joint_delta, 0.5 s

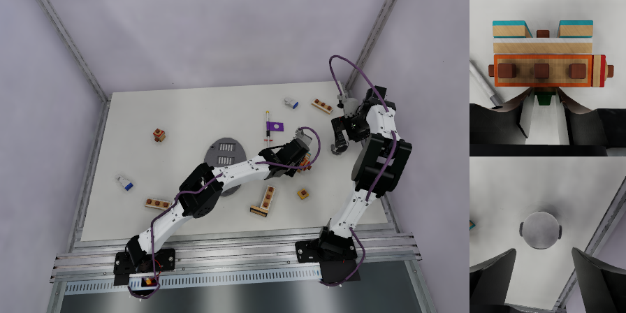R joints -24 110 90 -52 -14 -37, 382 -450 89, 34 11 -93, 27 -96 -1, 84. L joints -63 144 121 -24 -17 -15, 320 -227 35, 55 -45 -70, -65 -76 -2, 31. Camera -179 4 974, 50 -2 -86, -6 -100 -1

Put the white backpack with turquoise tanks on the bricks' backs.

R500501503495497500510 L494451441503495495522
